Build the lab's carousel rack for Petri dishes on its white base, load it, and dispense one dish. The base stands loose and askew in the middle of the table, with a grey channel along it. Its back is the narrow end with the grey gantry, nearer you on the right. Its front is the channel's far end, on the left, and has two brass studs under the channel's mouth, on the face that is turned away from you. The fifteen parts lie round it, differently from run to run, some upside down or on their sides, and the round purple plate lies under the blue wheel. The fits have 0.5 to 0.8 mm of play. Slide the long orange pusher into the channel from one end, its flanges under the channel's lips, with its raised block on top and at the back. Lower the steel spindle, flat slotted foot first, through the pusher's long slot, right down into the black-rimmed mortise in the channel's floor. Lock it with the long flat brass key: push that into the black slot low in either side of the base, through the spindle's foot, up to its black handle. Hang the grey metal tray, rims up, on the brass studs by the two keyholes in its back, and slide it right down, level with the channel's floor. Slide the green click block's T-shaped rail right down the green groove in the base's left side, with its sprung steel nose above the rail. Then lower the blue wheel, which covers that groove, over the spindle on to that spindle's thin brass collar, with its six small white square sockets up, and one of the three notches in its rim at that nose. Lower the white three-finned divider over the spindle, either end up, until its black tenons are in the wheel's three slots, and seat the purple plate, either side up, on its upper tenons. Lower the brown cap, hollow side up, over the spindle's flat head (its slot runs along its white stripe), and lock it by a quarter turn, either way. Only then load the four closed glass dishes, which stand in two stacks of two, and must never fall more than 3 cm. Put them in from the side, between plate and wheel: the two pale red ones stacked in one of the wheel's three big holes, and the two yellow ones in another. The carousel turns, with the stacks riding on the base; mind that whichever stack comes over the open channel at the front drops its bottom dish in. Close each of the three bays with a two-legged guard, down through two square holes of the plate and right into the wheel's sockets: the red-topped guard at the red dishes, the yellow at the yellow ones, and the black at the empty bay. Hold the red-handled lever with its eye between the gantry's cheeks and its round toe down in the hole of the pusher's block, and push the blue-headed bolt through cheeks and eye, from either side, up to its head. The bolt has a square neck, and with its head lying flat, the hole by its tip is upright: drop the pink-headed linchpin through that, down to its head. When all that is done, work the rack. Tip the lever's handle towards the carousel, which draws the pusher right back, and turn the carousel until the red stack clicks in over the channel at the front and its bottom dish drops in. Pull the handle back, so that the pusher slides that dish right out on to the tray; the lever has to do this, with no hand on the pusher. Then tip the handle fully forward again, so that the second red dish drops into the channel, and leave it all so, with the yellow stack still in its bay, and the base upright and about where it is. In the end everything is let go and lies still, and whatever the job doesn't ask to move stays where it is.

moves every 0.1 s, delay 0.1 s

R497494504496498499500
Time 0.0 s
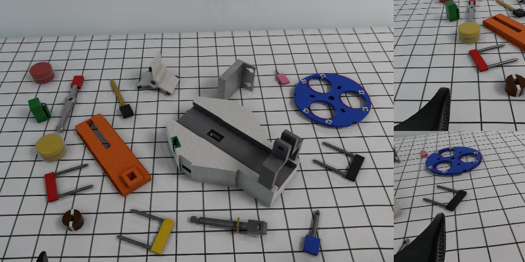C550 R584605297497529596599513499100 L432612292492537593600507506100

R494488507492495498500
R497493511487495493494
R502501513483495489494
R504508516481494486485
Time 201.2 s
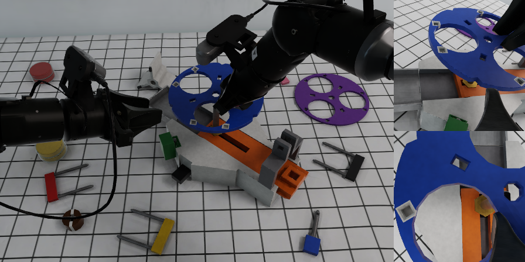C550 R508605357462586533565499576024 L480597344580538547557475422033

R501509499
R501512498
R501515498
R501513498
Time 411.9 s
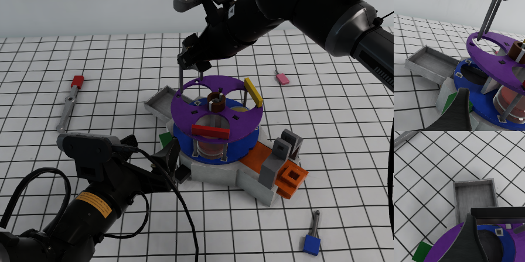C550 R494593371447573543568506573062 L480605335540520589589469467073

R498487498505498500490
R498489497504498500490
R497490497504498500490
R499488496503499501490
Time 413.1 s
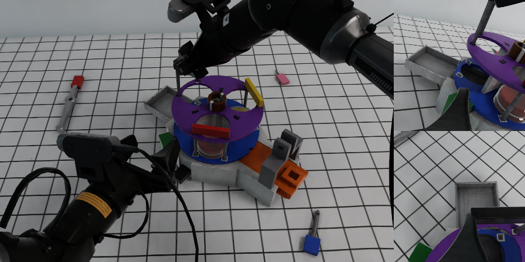C550 R493592371446571545565502576062 L480605335540520589589469467073

R501495499
hold
R500502499
hold
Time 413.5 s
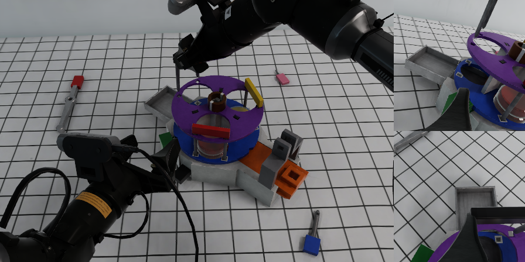C550 R493591370446571545566502576062 L480605335540520589589469467073

hold
hold
R499504500500500500505
R498507500
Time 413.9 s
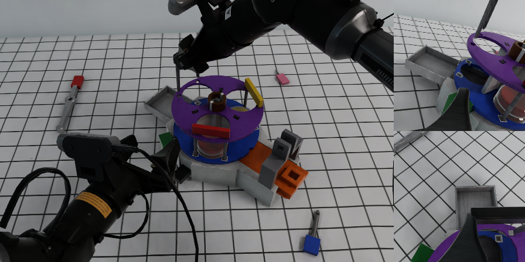C550 R493591370446571545566502575062 L480605335540520589589469467073

R498507500
R498504501
R498503501
R498503501
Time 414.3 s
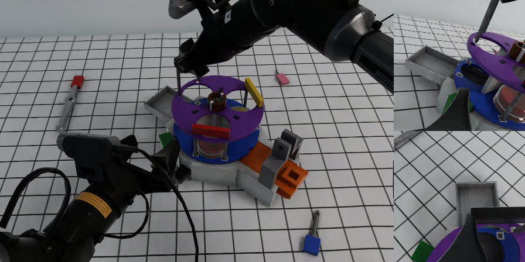C550 R493593370446572544566502575062 L480605335540520589589469467073

R497504501
R497503501
R497503501
R497505501
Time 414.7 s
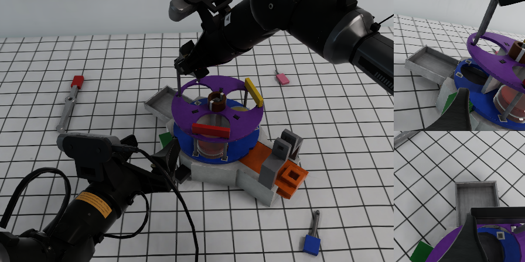C550 R493594370446572545566502575062 L480605335540520589589469467073

R497507501
R498509500
R498511500
R498511500
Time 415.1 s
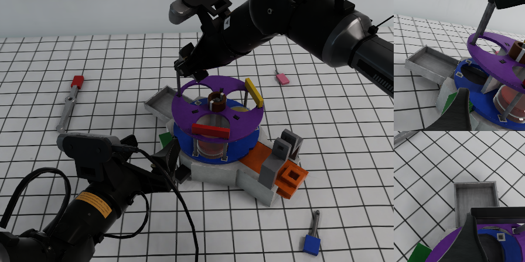C550 R493595371446571546566502575062 L480605335540520589589469467073

R498509499
R498506499
R498504499
R498503499
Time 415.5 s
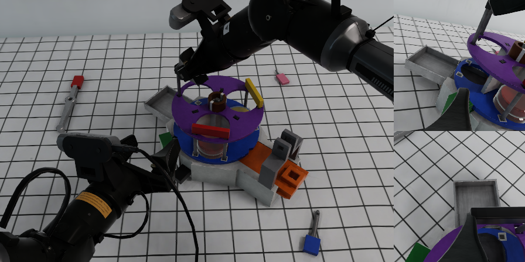C550 R493597371447571546566502575062 L480605335540520589589469467073

R498503499
R498502499
R499501500
R499501500
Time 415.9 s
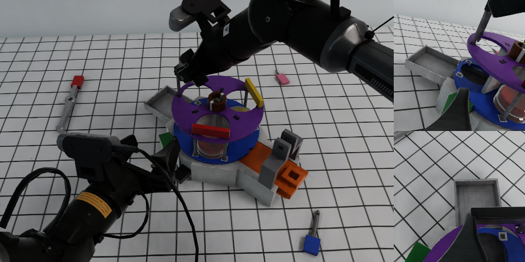C550 R493597370446571545566502575062 L480605335540520589589469467073

hold
R499508500
R499515501
R499520501
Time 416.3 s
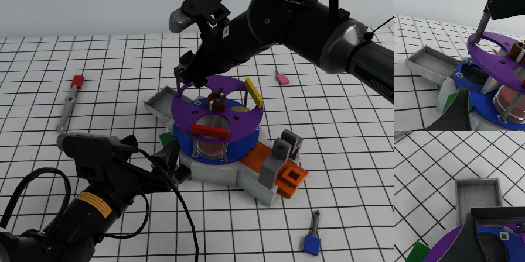C550 R492600370446571545566502575062 L480605335540520589589469467073

R500520501
R500517501
R499515501
R499513501
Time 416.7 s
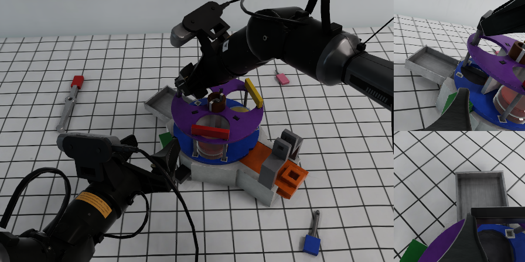C550 R492605370446571545566502575062 L480605335540520589589469467073

R500512501
R500511501
R500510501
R500509501
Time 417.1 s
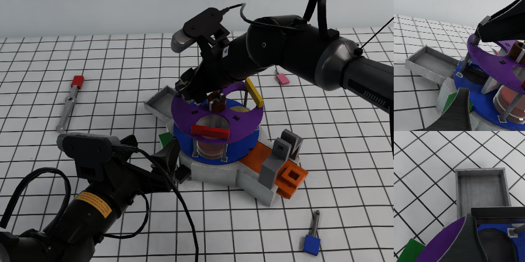C550 R492607370446570546566502575062 L480605335540520589589469467073

R500509501
R500510501
R500510501
R500509501
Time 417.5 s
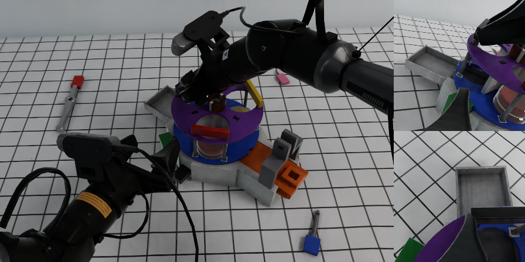C550 R492608370446570546566502575062 L480605335540520589589469467073

R500507501
R500506501
R500505501
R500504501
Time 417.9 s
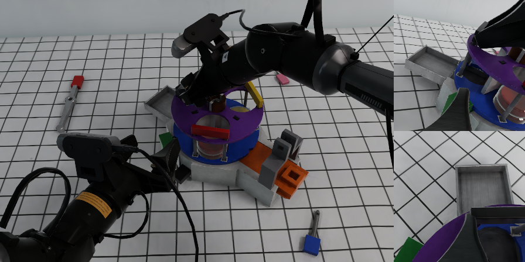C550 R492609370446571545566502575062 L480605335540520589589469467073

R500502501
hold
hold
R500501500499500500514
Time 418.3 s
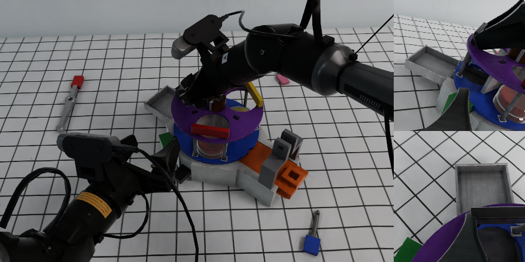C550 R492609370446571546566502575062 L480605335540520589589469467073

R500502500499500500512
R500501500500500500508
hold
hold
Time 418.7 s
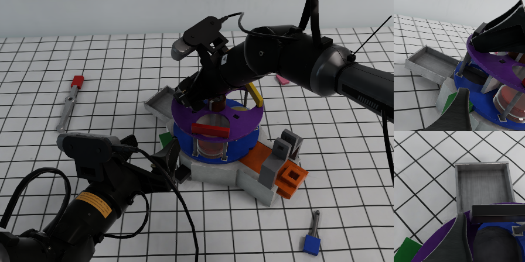C550 R492610370446571545566502575073 L480605335540520589589469467073

hold
R507491494 L501507508500501504494
R514483488 L501513516500502508494
R520477485499500500500 L490514523500499508489
R523474487 L479510526500496507489
R526475488 L470510526499493506489
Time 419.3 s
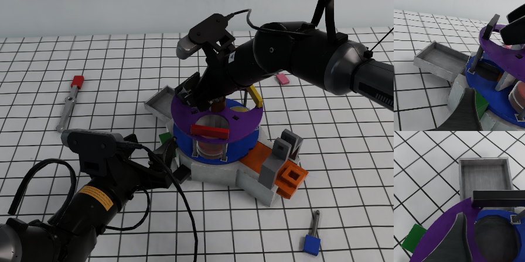C550 R496605366445571545565502576073 L476610340537524590592474469060

R520483491 L477507519499495505489
R526489492498501499500 L476508519498495505489
R534492493497501499500 L473509521497495505489
R542493493496502499500 L468511524497494506489
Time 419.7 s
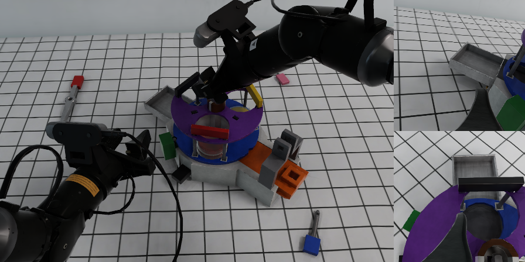C550 R504600364446572544566503575073 L467613346529528591595478477044

R534494495497501500500 L475508519498496505493
R534497497497501501500 L475509519497496505491
R536500498496500501500 L472510521497496505493
R542502498496501501500 L468512524496495506500
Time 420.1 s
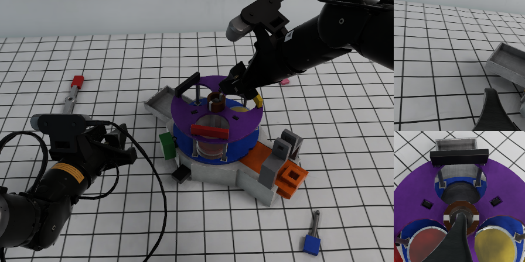C550 R514599364446572543567505574073 L458616351523532592597481483034

R533500498497501501500 L475509518497497505500
R532498497498499503500 L475510518496497506500
R533496496498498505500 L472511519496497506500
R539495495498497506500 L466513522495497507500
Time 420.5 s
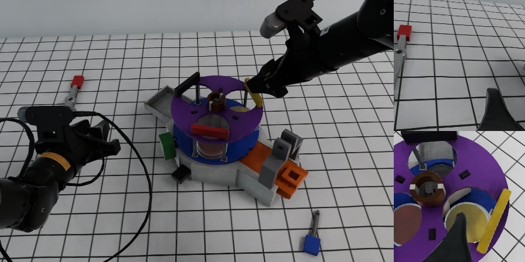C550 R525599365445572542567509573073 L448620357516537592598485488032

R531495496499498505500 L474510517496498506500
R525495494500496506500 L474511516496498506500
R521496492501494508500 L471513518496497506500
R522496491501493509500 L466514520495497507500
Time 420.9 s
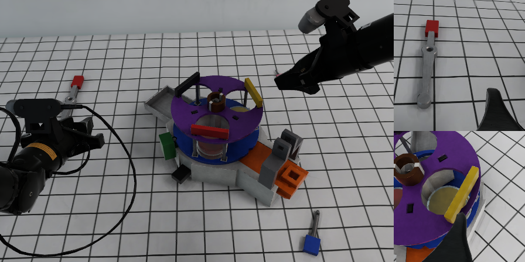C550 R536598365439568539564515575073 L438625362510543590599491493032

R517496493501494508500 L473511516496498506500
R513496493501494507500 L477510514497499505500
R509498492501494507500 L480509513497499505500
R509500492501494507500 L481508513497499504500
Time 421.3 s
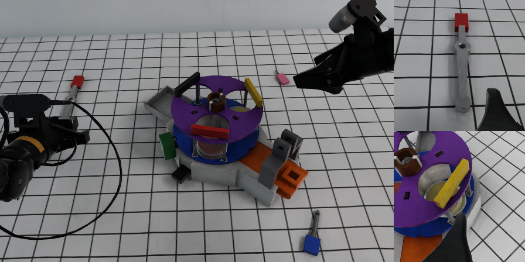C550 R542596365431562538559517579073 L429629367506547588600495496032

R508502493501495506500 L482507512497499504500
R506502494500496505500 L486506510498499503500
R503503495499497504500 L491503507
R503502495499498504500 L494502507
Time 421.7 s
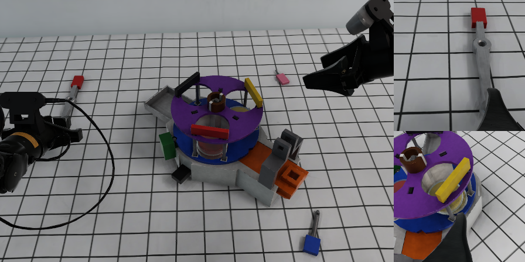C550 R545596364427558537556518581073 L424632369503549587600498498032

R504502495499498503500 L495502508500500502500
R505501495500498503500 L494502509
R505500495500498504500 L494502509499500502500
R505500495500498504500 L494502509
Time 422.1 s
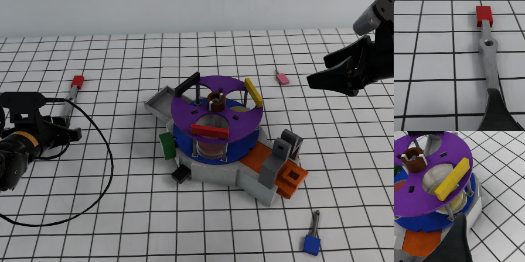C550 R546596364426555537555518582073 L423633371503550587600498498032

R504500495500498503500 L495502508
R502501495499499503500 L496501506
R501501495 L498499504
R500501495 L498498503
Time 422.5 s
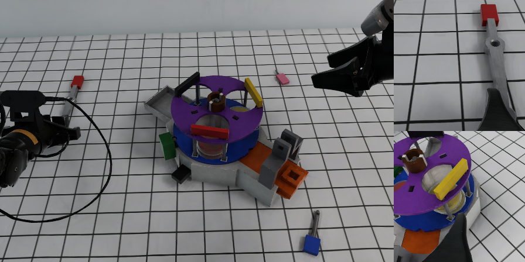C550 R547595364424553538554518582073 L422635372503550586600499498032

R500501496 L498497503
R500501496 L498497503
R499501495 L498497503
R500501496 L499498502
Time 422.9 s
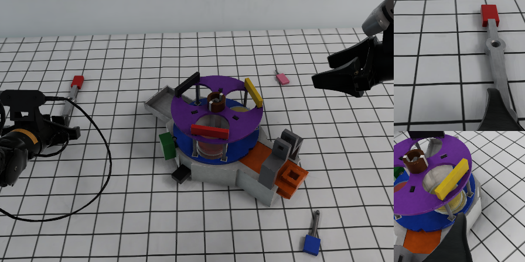C550 R547595363424553537554519582073 L422634373502550586600500498032

R500501498
hold
hold
hold
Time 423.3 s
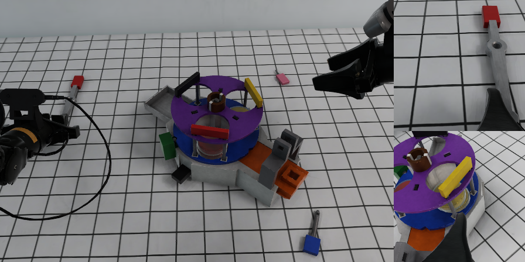C550 R547596363423553536553521582073 L422634373502551586600500498032

L501504509
L502508516
L502508515
L503509513
L504508512
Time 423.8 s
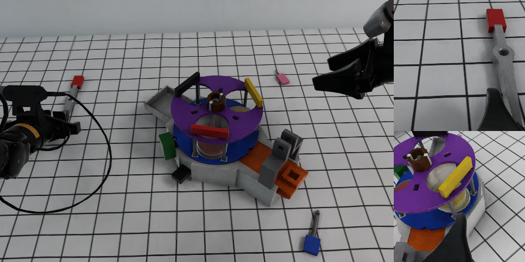C550 R547596363423553536553521582073 L421636377502550586600500498032

L504508512
L503507511
L503507509
L503506508
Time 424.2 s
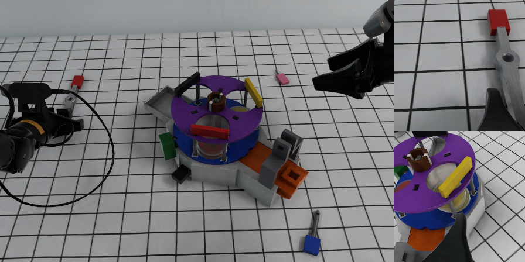C550 R547596363423553536553521582073 L421638381502550586600500498032

L504505506
L504506506
L504507506
L503506505
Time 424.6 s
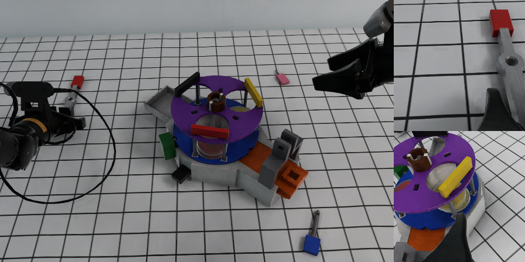C550 R547596363423553536553521582073 L421640383502550586600500498032

L503504502
L503502501
L503501500
L503501500
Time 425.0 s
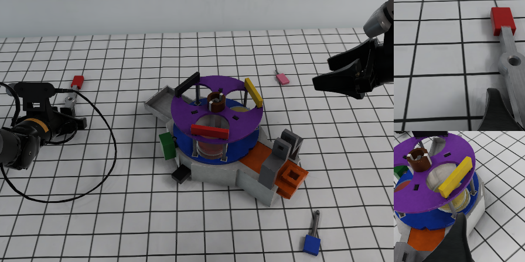C550 R547596363423553536553521582073 L421641384502551586600500498032

L503501500
L503501500
L502500500500500501468
L501500500500500501468
L500500500500500501482
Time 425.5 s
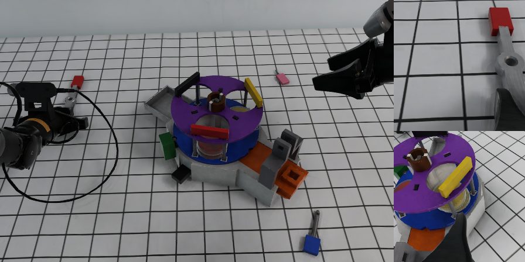C550 R547596363423553536553521582073 L422641384502550586600500498012

L500500500500500500488
L500500500500500500488
L500500500500500500488
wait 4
R489493495497500503500 L500490499
R478486491494501506500 L501480499
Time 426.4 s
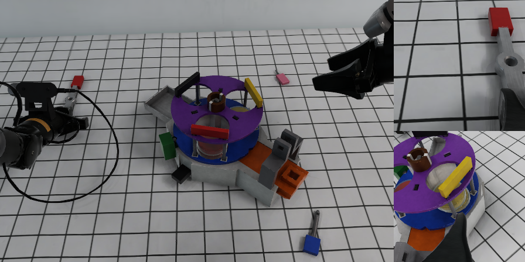C550 R547596363423553536553521582073 L422641384501551586600500498012

R464474482489501510500 L510466491503504499490
R453463474487501514500 L521454484507508497490
R449456467486499516494 L534452474510512495490
R450455464485499516494 L542453468512515494490
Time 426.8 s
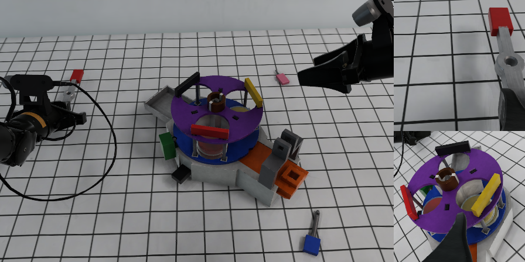C550 R535587357418547531551537577071 L426630379507548587600499493012

R456462465485498513489 L543460468512515493490
R462468467486498511489 L539465471511514493490
R467472469487498509491 L535468473509512493490
R468474471488500507489 L534469473509512494490
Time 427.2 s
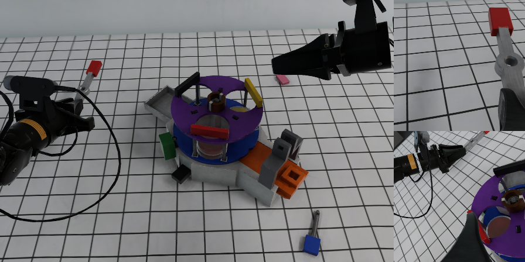C550 R524578348412542524545553572059 L437621371521539590598495480012

R467475471488501506489 L534469472509512494490
R467475472487501505490 L534469471509512493490
R472480478487505504489 L533469471508511493490
R478484483488508503489 L533469472508511493490
